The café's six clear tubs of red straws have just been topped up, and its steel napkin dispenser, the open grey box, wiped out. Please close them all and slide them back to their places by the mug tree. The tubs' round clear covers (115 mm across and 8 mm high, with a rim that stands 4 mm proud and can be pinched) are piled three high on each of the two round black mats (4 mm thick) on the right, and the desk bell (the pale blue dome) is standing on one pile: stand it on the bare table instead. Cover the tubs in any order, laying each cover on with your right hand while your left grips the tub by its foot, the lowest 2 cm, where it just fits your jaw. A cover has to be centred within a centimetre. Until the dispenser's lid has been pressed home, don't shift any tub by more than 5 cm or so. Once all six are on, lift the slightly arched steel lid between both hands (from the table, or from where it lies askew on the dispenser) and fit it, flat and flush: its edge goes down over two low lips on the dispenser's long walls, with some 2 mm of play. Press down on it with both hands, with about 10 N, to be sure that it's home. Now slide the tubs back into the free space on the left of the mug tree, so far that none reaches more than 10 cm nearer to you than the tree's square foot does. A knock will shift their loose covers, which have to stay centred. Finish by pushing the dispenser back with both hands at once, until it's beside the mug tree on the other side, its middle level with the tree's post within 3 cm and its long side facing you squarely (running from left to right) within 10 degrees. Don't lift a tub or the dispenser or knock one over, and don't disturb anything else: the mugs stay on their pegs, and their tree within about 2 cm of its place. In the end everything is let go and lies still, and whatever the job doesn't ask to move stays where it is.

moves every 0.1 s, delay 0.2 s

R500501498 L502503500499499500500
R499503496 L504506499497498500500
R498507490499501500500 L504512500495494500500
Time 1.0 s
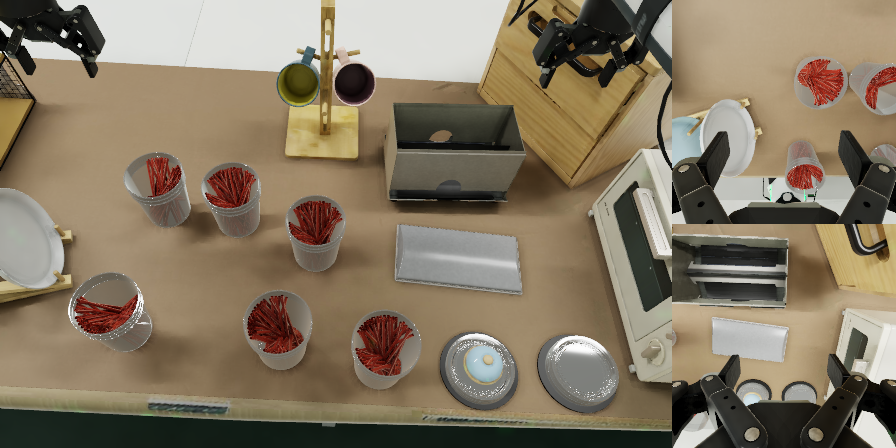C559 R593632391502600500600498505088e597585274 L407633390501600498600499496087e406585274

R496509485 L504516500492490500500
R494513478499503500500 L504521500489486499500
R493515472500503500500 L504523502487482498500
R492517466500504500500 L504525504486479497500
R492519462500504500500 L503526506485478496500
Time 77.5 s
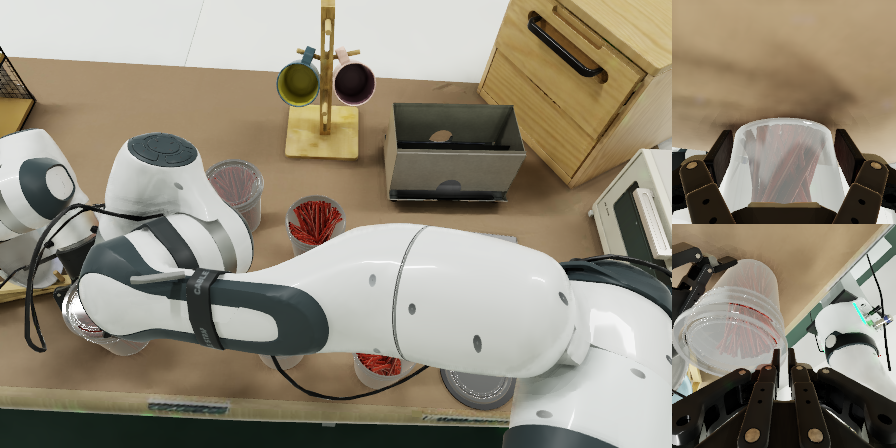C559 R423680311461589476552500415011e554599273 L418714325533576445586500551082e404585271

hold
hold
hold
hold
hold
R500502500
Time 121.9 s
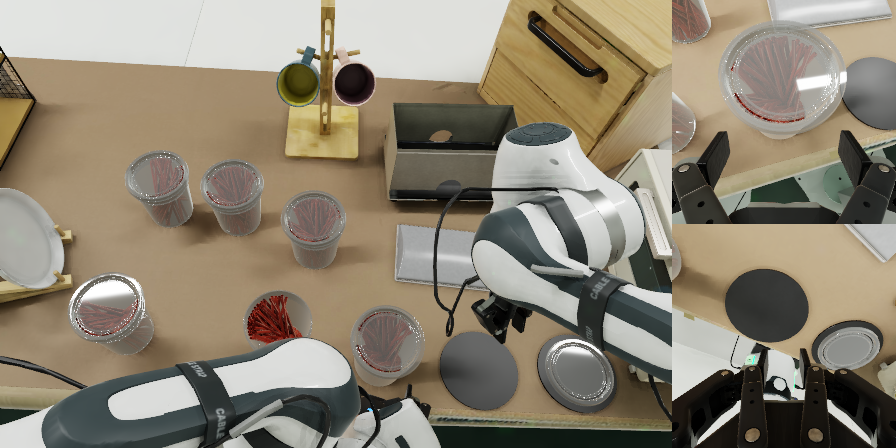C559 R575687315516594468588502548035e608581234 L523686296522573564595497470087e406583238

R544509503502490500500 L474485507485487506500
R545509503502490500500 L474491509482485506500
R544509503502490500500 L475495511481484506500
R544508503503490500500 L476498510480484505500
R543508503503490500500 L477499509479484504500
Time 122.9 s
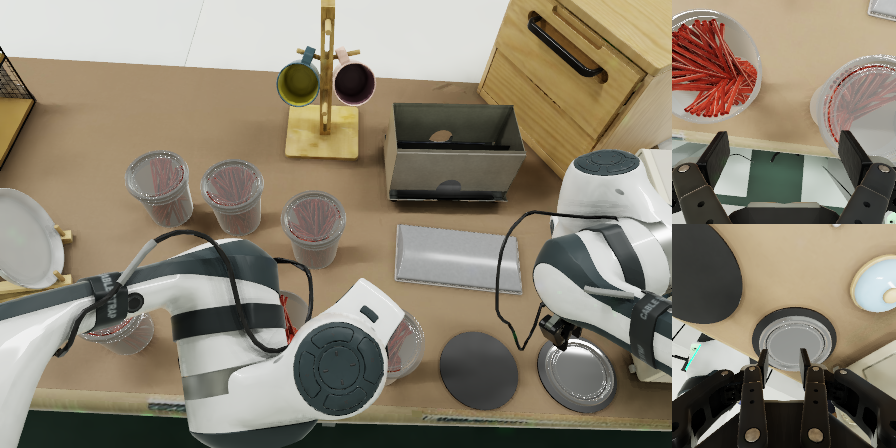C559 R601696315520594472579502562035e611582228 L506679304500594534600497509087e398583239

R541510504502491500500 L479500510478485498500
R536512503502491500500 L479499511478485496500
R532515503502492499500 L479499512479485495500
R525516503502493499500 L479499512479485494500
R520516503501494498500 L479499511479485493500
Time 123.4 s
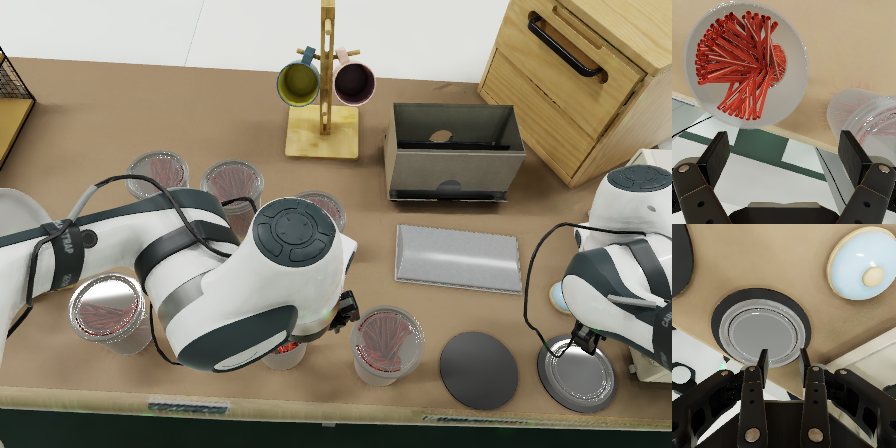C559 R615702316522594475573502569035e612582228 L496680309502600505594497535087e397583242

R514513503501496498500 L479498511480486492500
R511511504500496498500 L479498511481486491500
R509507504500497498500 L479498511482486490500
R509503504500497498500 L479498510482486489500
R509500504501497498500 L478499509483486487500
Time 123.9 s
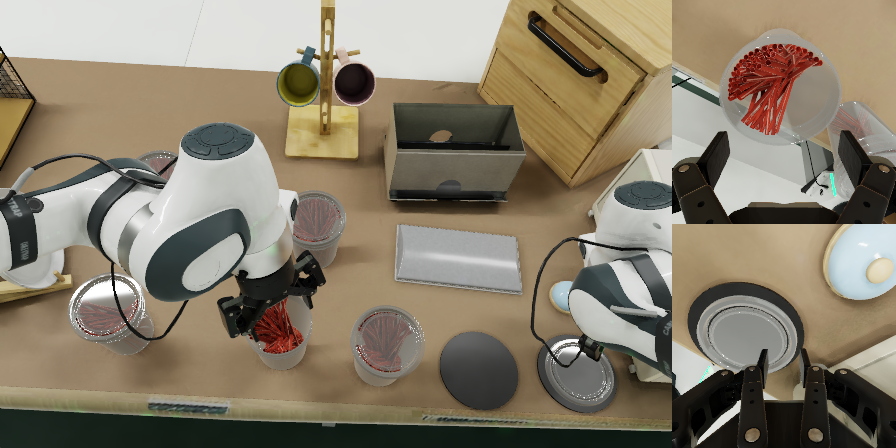C559 R619707315522595476571502571035e612582229 L488679314515597482582498557087e395583244

R508499504501497498500 L478500509483485486500
R508498504501497498500 L477500508484485485500
R508498504501497498500 L478499507486486485500
R507498503 L484498503490491489500
R505499502 L487497501492493490500
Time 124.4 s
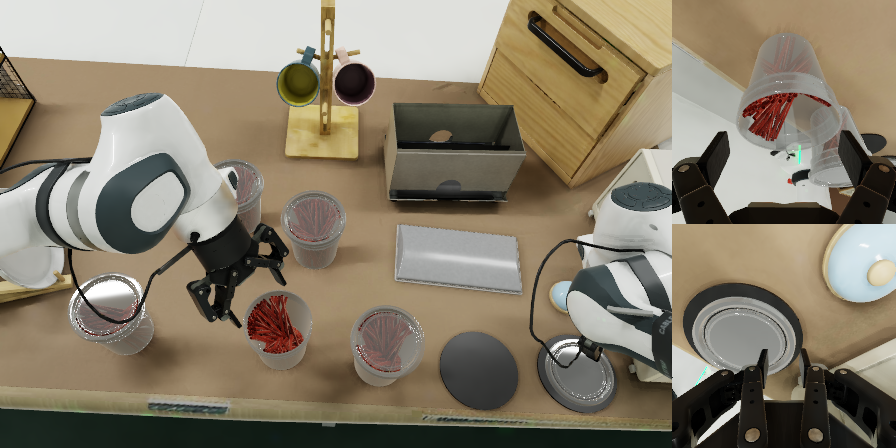C559 R620708316523594476570501572035e611582230 L480679321537587469566499575087e393583246

R503499501 L490495500493494490500
L490495500493495490500
L491496499495497492500
L492496499496497492500
L493495498496497493500
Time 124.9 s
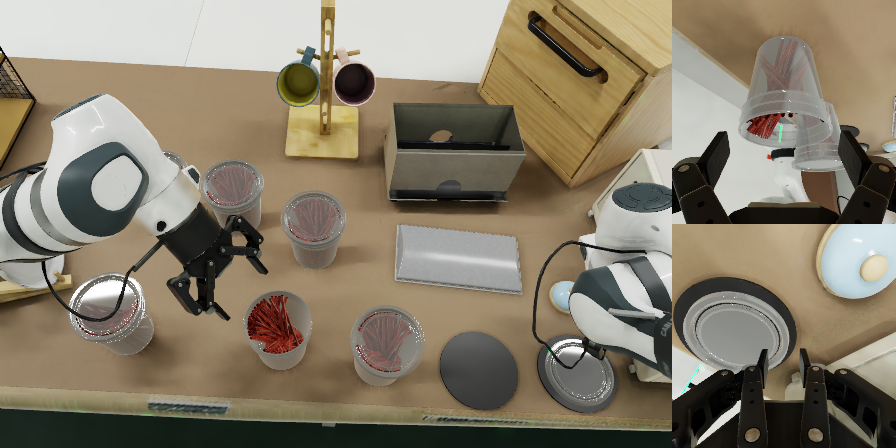C559 R622708316525594477568500573035e611582230 L475680324551579466555500584087e391583246

L493495499496497492500
L494495498497499493500
L494496498498499494500
L495496498498500494500
L497495497499501495500
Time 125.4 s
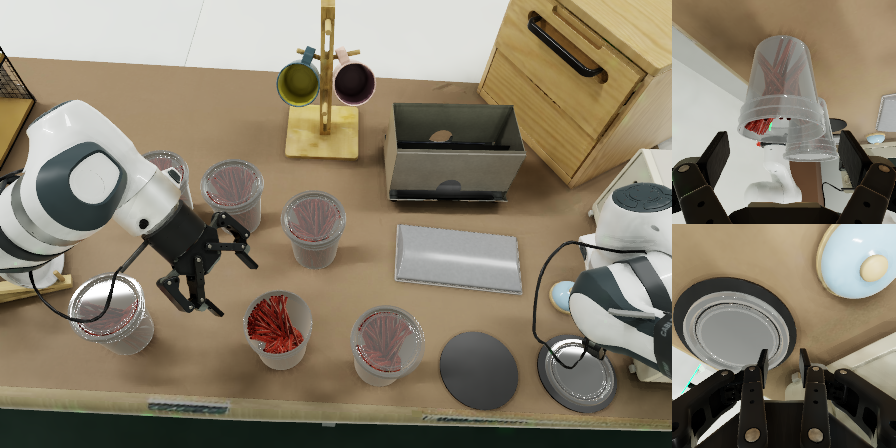C559 R622708316525594477568500573035e611582230 L472679326559573467549500587087e390583246

L498495496499502496500
L499495495500502497500
L499495495500503498500
L499496495500503498500
L499496496500503498500
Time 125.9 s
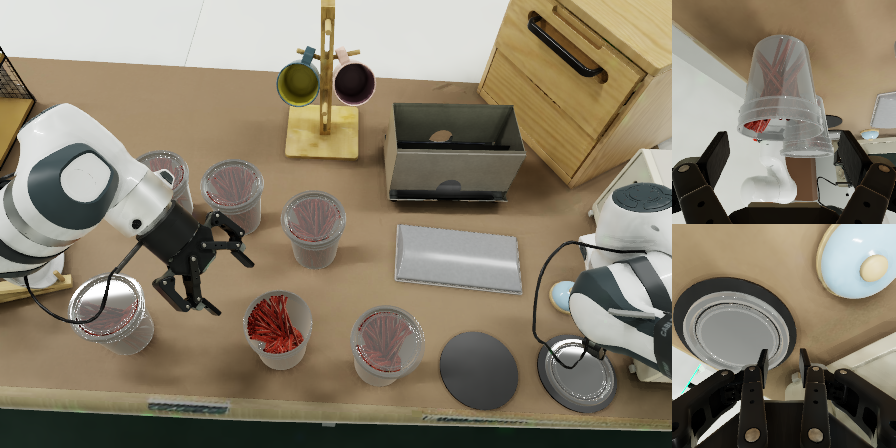C559 R622708316525594477568500573035e611582230 L471679326562571467546500589087e389583246

L500497497
L500497498
L501498499
hold
hold
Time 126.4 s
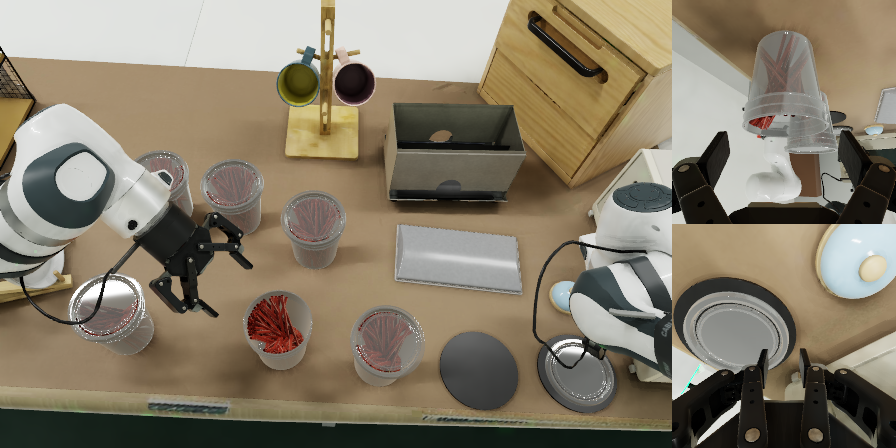C559 R621708316524594477568500573035e611582230 L471679325563570466548500588087e389584245

hold
hold
hold
hold
R499504499
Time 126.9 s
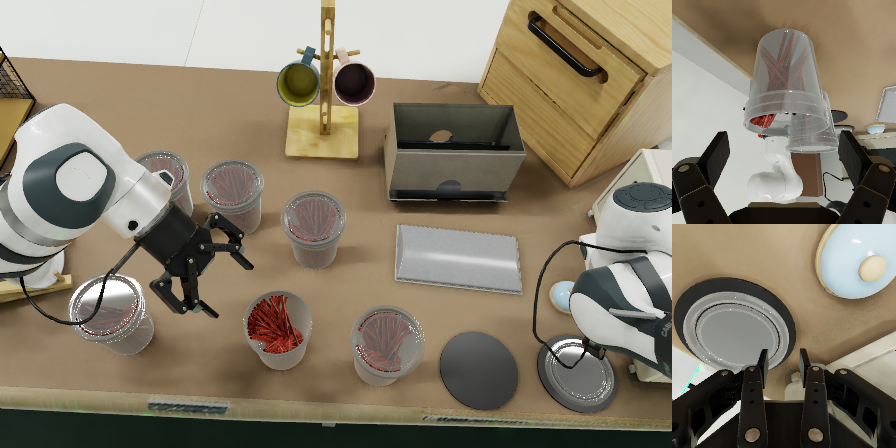C559 R621708316524594477568500573035e611582230 L471678325563570465549499587087e389584245

R499507499
R499510499
R499513499
R500515499
R500515499
R501513499
R501511500
R501510500
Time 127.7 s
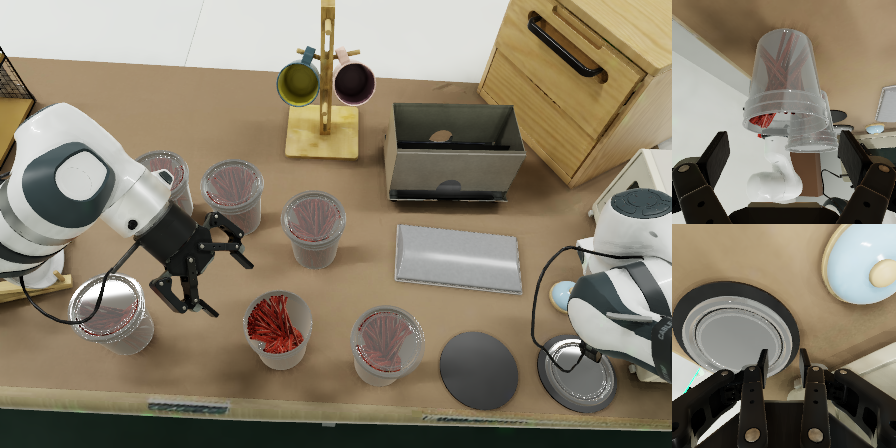C559 R621710316524595478568500573035e611581231 L471678325563570466549499587087e389584245

R501508501
R501507500
R501506501499501499465
R501505501499501499465
R501505501499501499466
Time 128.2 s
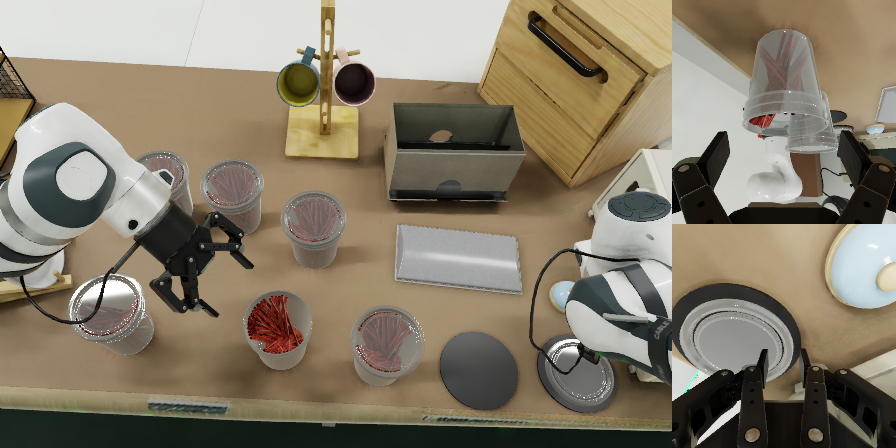C559 R621712315524595477568501573035e611581232 L471678325563570466549499587087e389583245

R501504501499501499483
R500504500499501499489
R500504500499501499489
R500504500499501499489
R500504500
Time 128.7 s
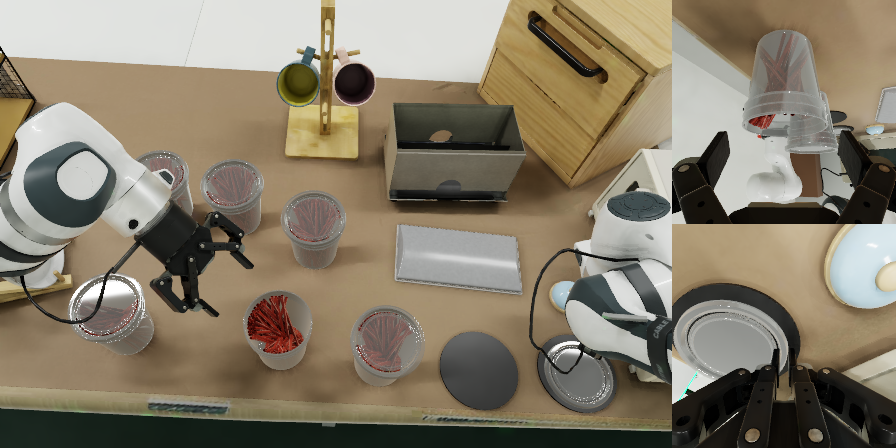C559 R621712316524594477568501573011e611581232 L471678325563570465549499587087e389583245

R500504500
R500504500
R500504500
R500504500
R500503501 L501504500
R501502501 L502507500
R498496501500502499490 L504517499
R495491501 L505525498
R485482501500504499490 L507535497
R475473501500505499490 L508542498
R463465499499507500490 L509543498503500500500
R456461497499508501490 L509541498504500500500
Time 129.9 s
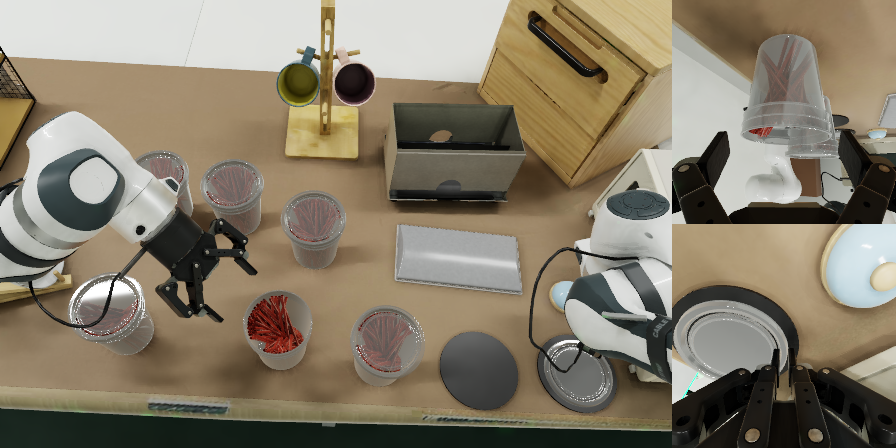C559 R621711316524594477569500572011e611581233 L472682324563569464548502587087e391583247

R456462495499508501490 L508536498504500501500
R455463494499508501490 L507533497504501501500
R454464492499509501490 L507531497504501500500
R453464492499509501490 L507531497504500500500
R462470492499507501490 L504526498504500500500
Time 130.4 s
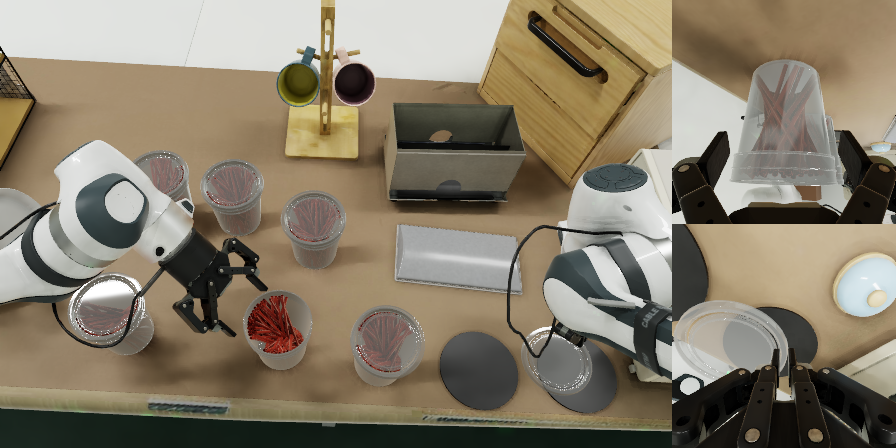C559 R607701317523594476575499566011e611582230 L476695323563569464548502588087e397582254

R462470492498507501490 L504525498504500501500
R460469492498508501490 L505524498504500501500
R455466492498509501490 L506524497504500500500
R462471492498507501490 L504522497504501500500
R461470492498507501490 L504521496504501501500
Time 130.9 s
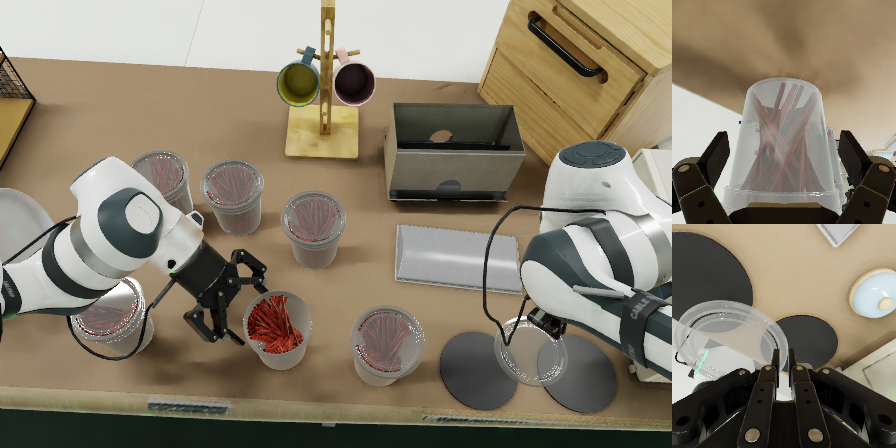C559 R594692318521594474581498559011e611582229 L478702322563569464548502588087e402582258

R459470491498507501490 L505520497504501501500
R455467491497508501490 L507520496504500501500
R461472492497507500490 L505517497504500501500
R460472492497507500490 L504517496504500501500
R458473492497508500490 L504517496504500501500
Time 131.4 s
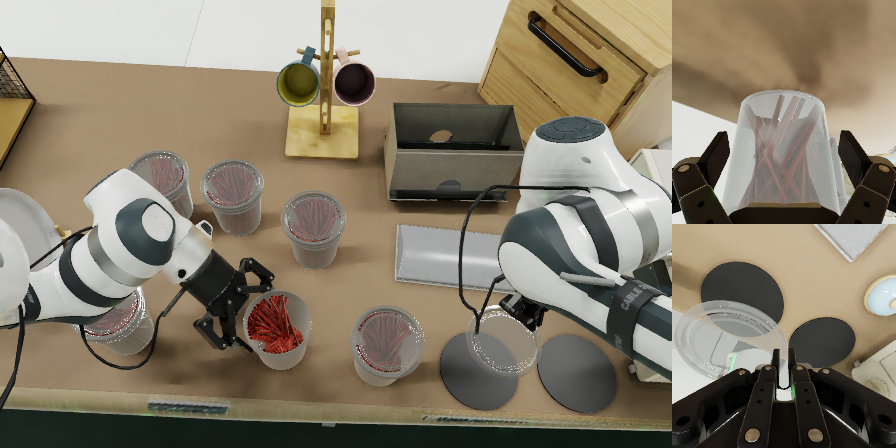C559 R581683317518595474585499552011e610582229 L481707320563568463548502588087e405582261

R453471492496508500490 L505518495504500501500
R449472492496508500490 L505518495504501501500
R447473492496509500490 L504517495504501501500
R456479492496507500490 L502515497504501502500
R456484492496507499490 L500512499504500502500
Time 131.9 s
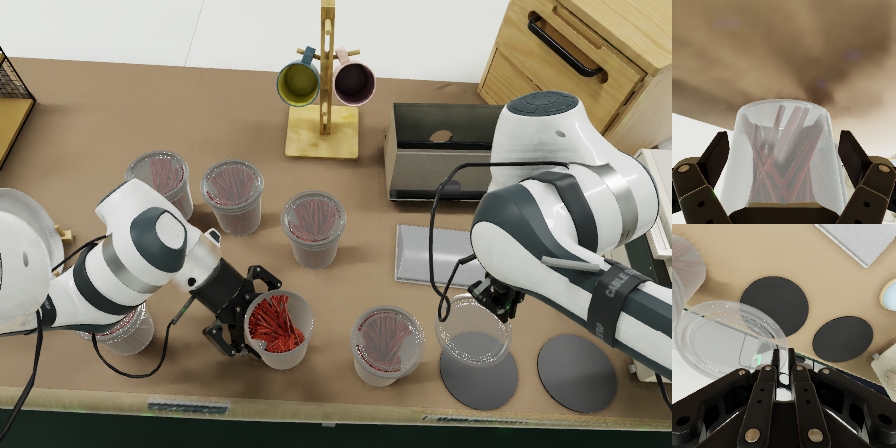C559 R567675317515595473590499544011e608581232 L484710319564568463548502588087e408583263

R455487492496508500490 L499510500505500501500
R449492491496509500490 L499508500505500501500
R445495490496509500490 L499507499504500501500
R443497491496509500490 L500507498504500501500
R453498492496507500490 L499507498504500501500
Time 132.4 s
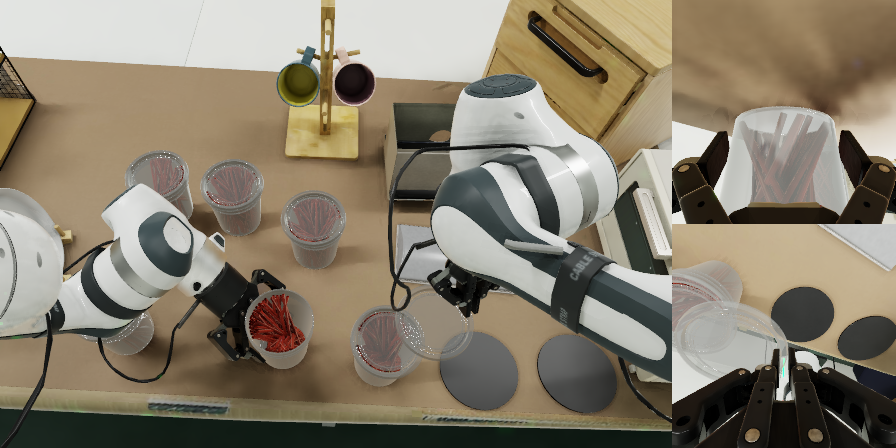C559 R554672318512595472593499536011e604580236 L486712318563568463548502588087e410583264

R452499494497507500490 L499507498504500501500
R449499494497508500490 L498508498504500502500
R444500494498509501490 L498508498504500502500
R452499493498507501490 L498508498504500502500
R451499493497508501490 L497507499504500501500
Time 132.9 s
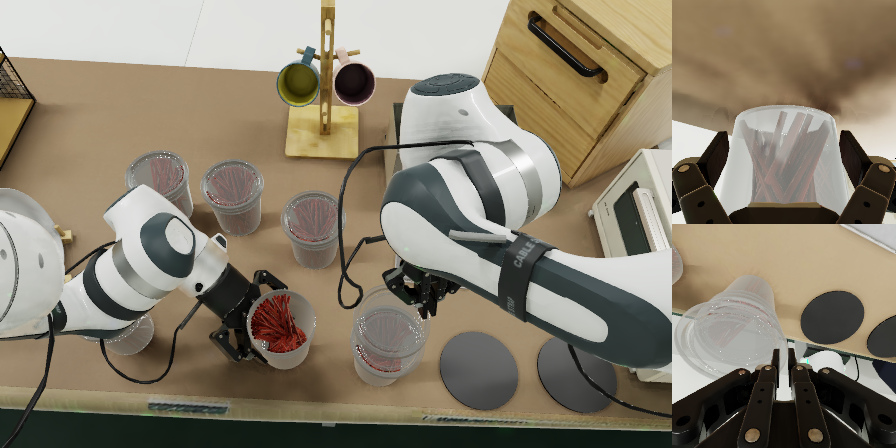C559 R538673317510595470597498526011e598579243 L487712318563568463548502588087e410583264

R449499493497508501490 L497507499504500501500
R443499493497509501490 L497507499504500501500
R451499493497507501490 L497506498503500501500
R453499492497507501490 L498504498
R454499492497507501490 L498501499
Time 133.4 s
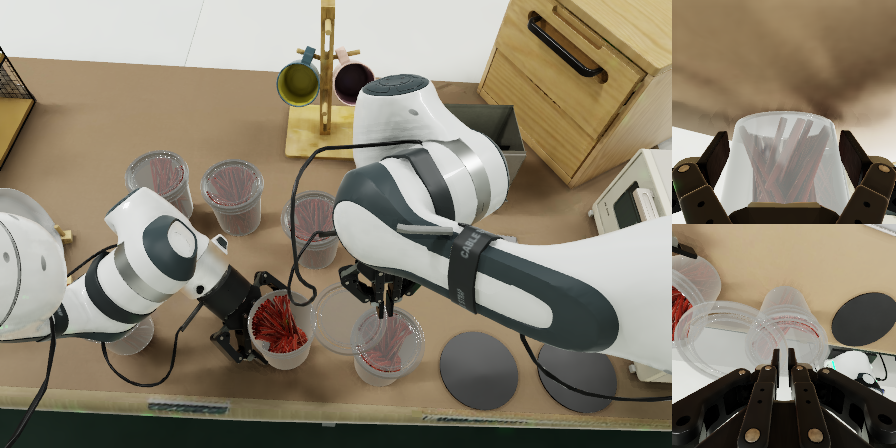C559 R522674317507595469599498516011e592580249 L486713318563569465548501588087e410583264

R453499492498507501490
R455500491498507501490 L499497501
R462499491497505501490 L499497501
R468501491497504501490 L500497500500500499460
R472501492497504501490 L500497500500500500460
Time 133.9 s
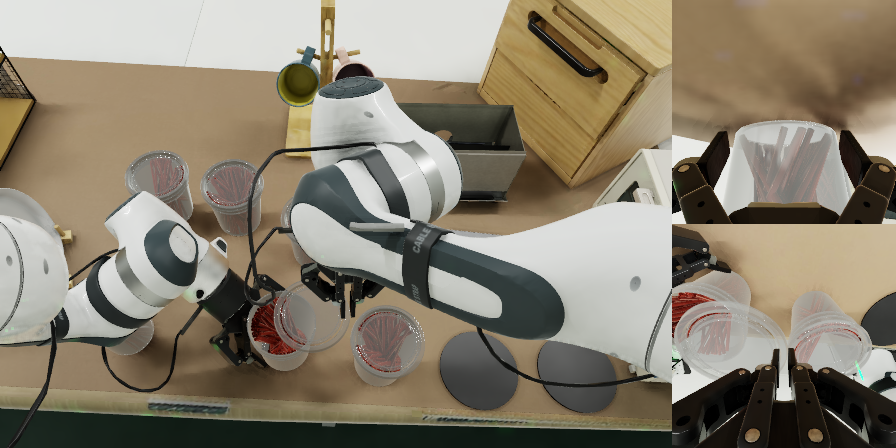C559 R509676318504595469600498508011e586581254 L486714317562570466549500587087e410583264

R474502491497504501490 L500498499500500500460
R478500491497503501490 L500500499500500500460
R480500490497502501490 L500500499500500500460
R482501490497502502490 L500500500500500500460
R482501490497502502490
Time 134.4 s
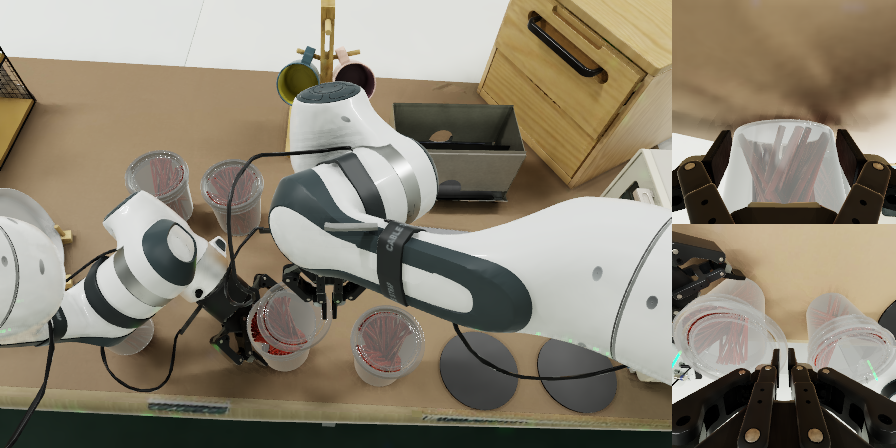C559 R504678318503595469600498504011e583582258 L486714317563570466548499588083e410583263

R484500490497501502490
R486501489497501501490
R487501489497501501490
R488500489497501501490
R488498489497500502490
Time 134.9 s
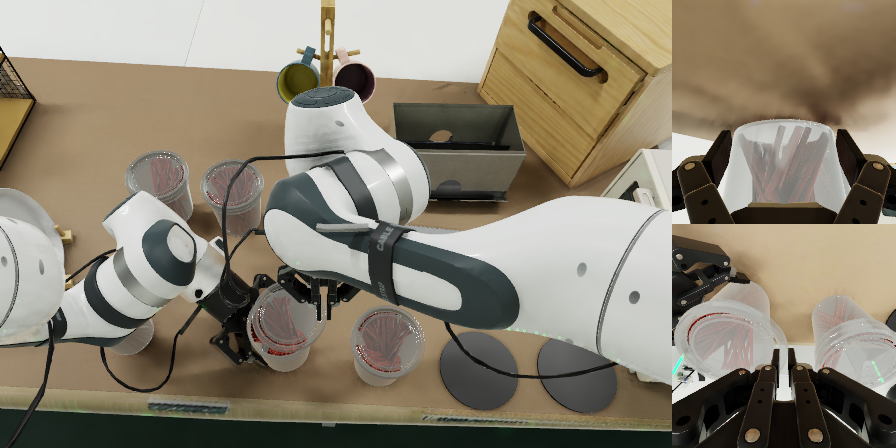C559 R502681319503595468600498503011e582583259 L486714317563570466548499588083e410583263

R489496489
R489495489
R489495489
R490495489
R492496491
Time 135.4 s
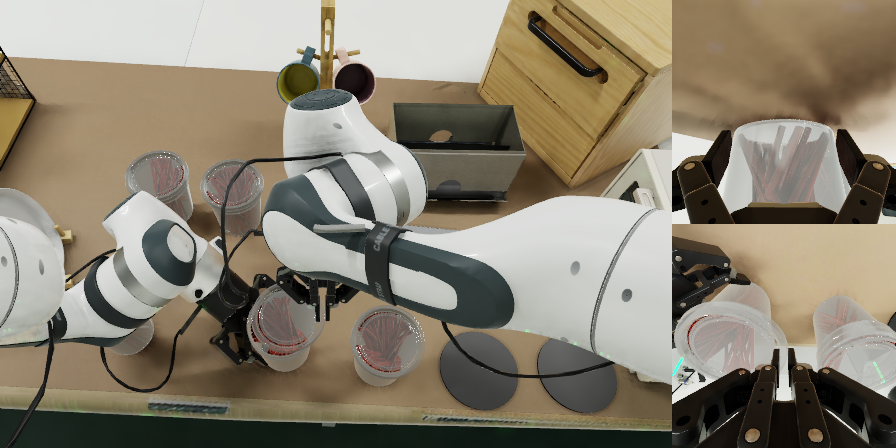C559 R501682319503595468600498503011e581583259 L486714317563570466548499588083e410583263

R495497494
R498498497
R500498499
hold
R502499499
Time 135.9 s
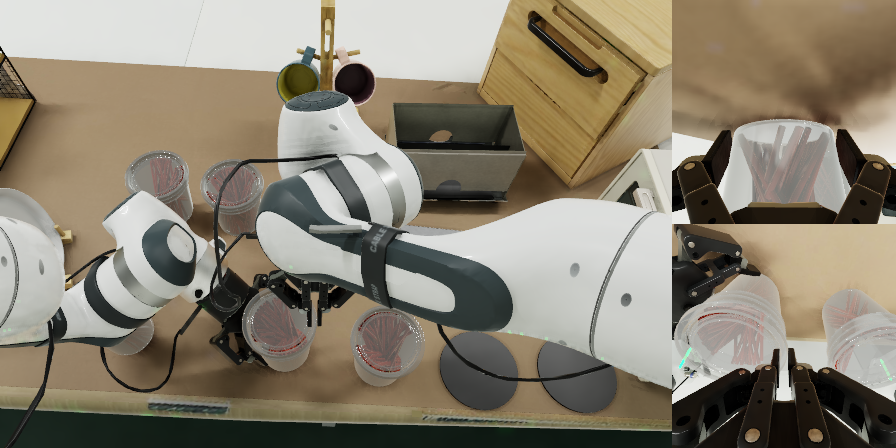C559 R498681316501594467600500503011e581583259 L486714317563570466548499588083e410583263

R502500499
hold
hold
hold
hold
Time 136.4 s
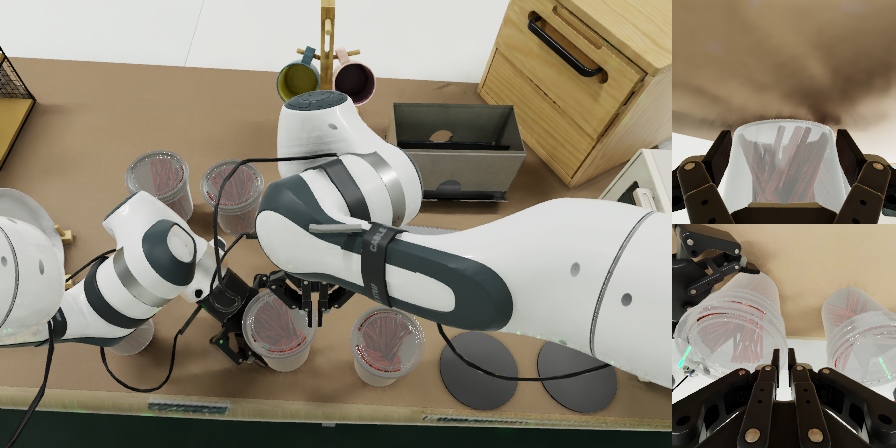C559 R498681316501594466600500503011e581583259 L486714317563570466548499588083e410583263

R501502501
R501504502
R501506502
R501508503
R501506503
R501505503
R500503503
R500502503
R500501503502500501514
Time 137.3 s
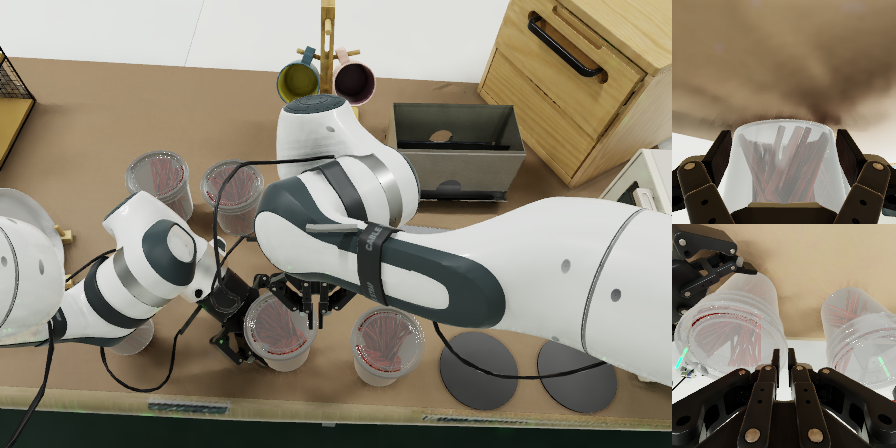C559 R499682316502594465600499503011e580583260 L486714317563570466548499588083e410583263

R500501503502500501510
R500501503502500501510
R500501503
R501500502
R502499501
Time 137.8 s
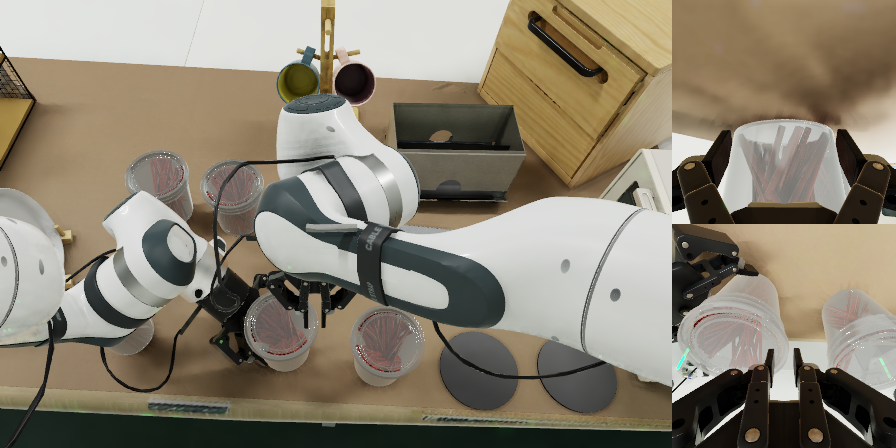C559 R498682316501594466600500503022e580583260 L486714317563570466548499588083e410583263

R503495500
R503492499
R504487500 L500500500500500500514
R506482501 L500500500500500500505
R512479503501500499500 L500500500500500500505
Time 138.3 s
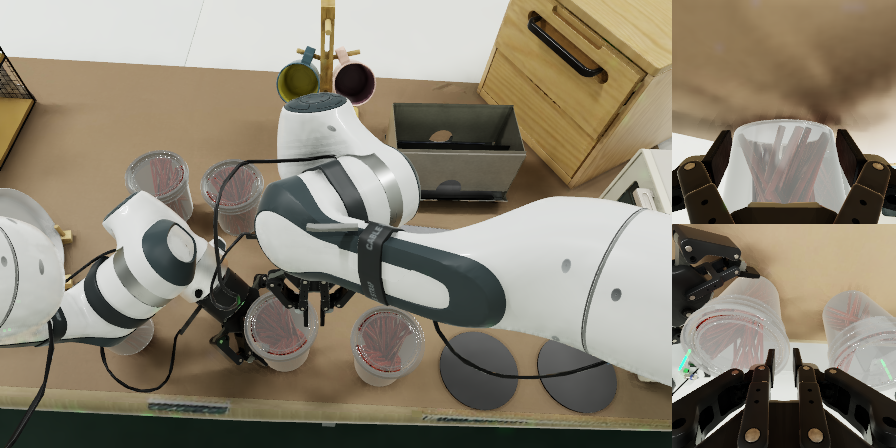C559 R498682317501594466600500503021e581583260 L486714317563570466548499588083e410583263

R518478504502500499500
R525482507502500498479 L498498500
R532485508503500498479 L497497501
R538492510504500498480 L493493502
R543497510505499498500 L490490503
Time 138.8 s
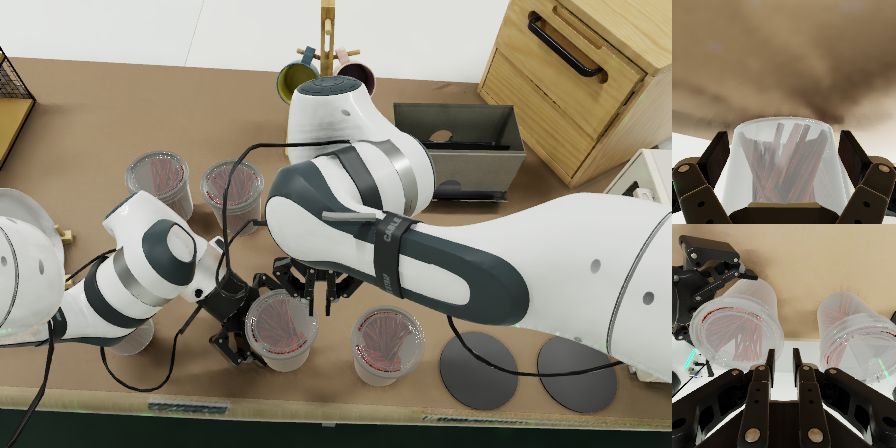C559 R500677319499595468600501501021e583582258 L486714317563570466548499588087e410583263

R546499511505499498500 L485483505
R545501511506499499500 L482477505
R544502512507499500500 L479467506
R543502512507499500500 L478459505497500500500
R541502511507499500500 L478453504496500500500
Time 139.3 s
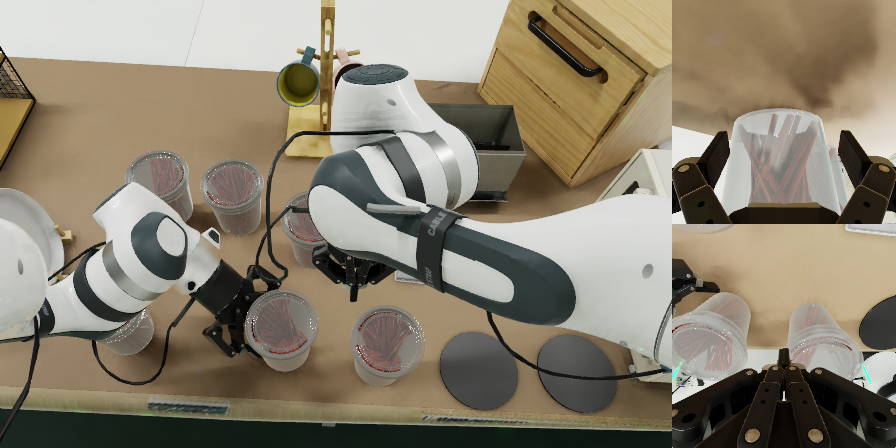C559 R514675325500596472600500499000e588581254 L483710320563571468548497587087e406583261

R539501511507499500500 L479449502496500500500
R532501508506499499500 L482456500497500501500
R533501508506499499500 L485456500498502503500
R534502509506499499500 L488456501498503504500
R529501507505499499500 L490465501498503505500
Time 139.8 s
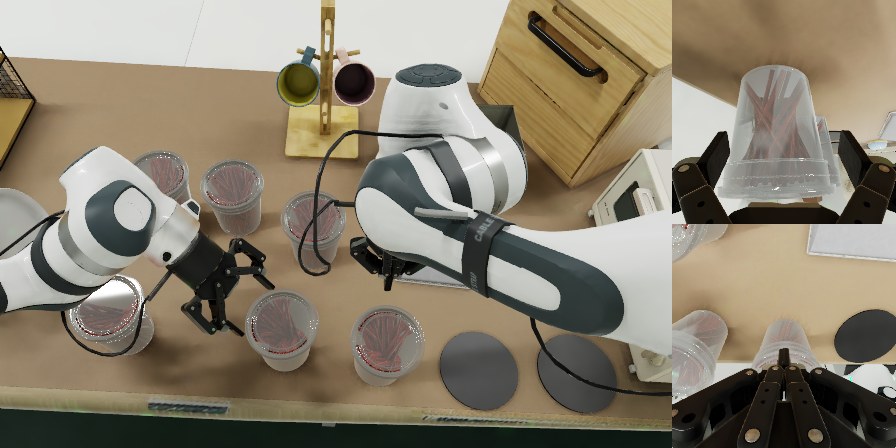C559 R527676330499598479600500498000e593580249 L478694324563570468548496588087e397582253

R532501509505499500500 L495468504499505508460
R534501510506499500500 L499471506501508511460
R538502513507499499500 L508477511503511514460
R541503513507499499500 L514482515505514517460
R541504513507499499500 L520492518507516519460
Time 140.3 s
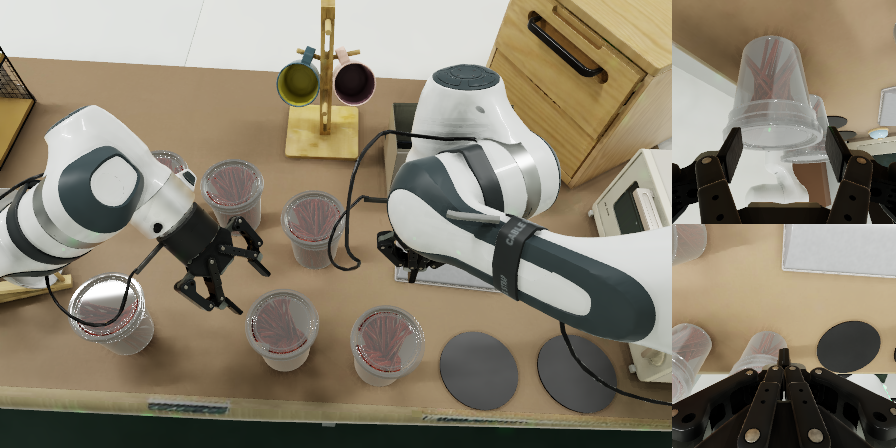C559 R537677334499599483600500496000e597579245 L477680327558574467553495584063e393583249

R541505512507499500500 L524500521508517521460
R540507512507499500500 L527505523509517522471
R540509512507499499500 L527508525510517522485
R539511511507499499500 L527508526511517521500
R539512511507499499500 L526508528512517520500
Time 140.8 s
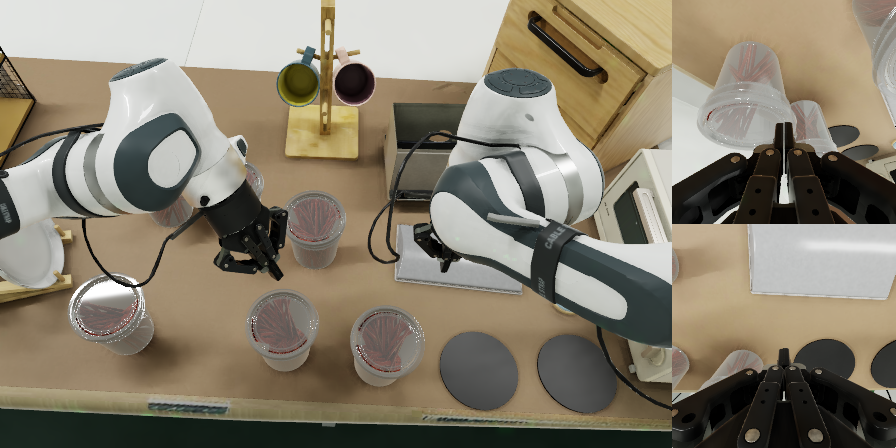C559 R551679340499600490600500494000e600579242 L487675332537588471570494571002e401582253

R538513511507499499500 L526507529513517519500
R538513512507499499500 L527507530514516518500
R538513512506499499500 L527507530516516517500
R538513512506499499500 L528507531517515516500
R538513512506499499500 L529507531518515514500
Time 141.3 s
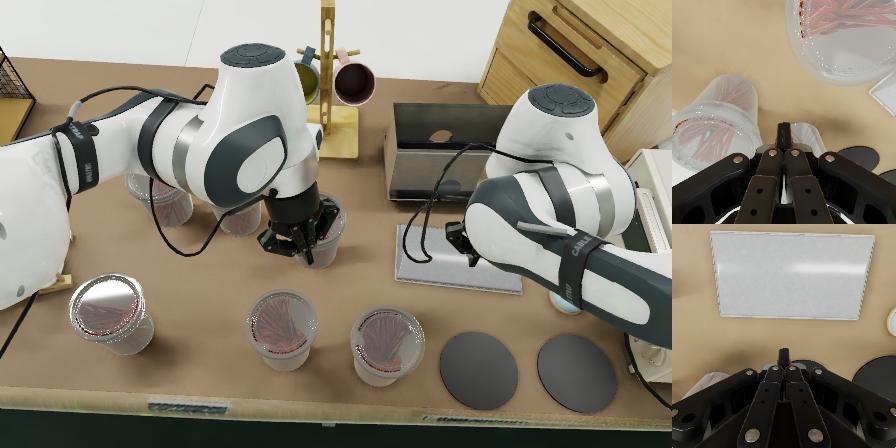C559 R564685345499600498600501493000e603580239 L498676340514598484585496552000e413583261

R537513512507499499500 L529507532518515513500
R537513512507499498500 L528507532519515512500
R537512511507499498500 L528507532519515511500
R537512511506499498500 L528508532519514510500
R536513512506499499500 L528508531520514509500
